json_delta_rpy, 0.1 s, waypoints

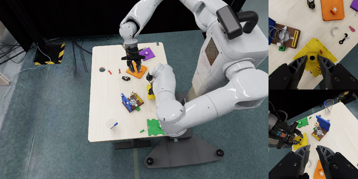R 366 -162 208, -11 52 -85, 92 -26 -28, 23. L 255 -78 92, 7 -18 -98, -70 -71 8, 30. Camera 428 470 1071, -4 -50 -86, -100 9 0

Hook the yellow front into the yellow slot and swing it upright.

{"right": {"position": {"x": 1.6, "y": 52.4, "z": 20.3}, "rotation": {"roll": -1.0, "pitch": 16.5, "yaw": -18.6}, "grip": 0.28}, "left": {"position": {"x": 42.2, "y": 44.1, "z": 55.4}, "rotation": {"roll": -10.8, "pitch": -13.0, "yaw": -16.7}, "grip": 0.00}}
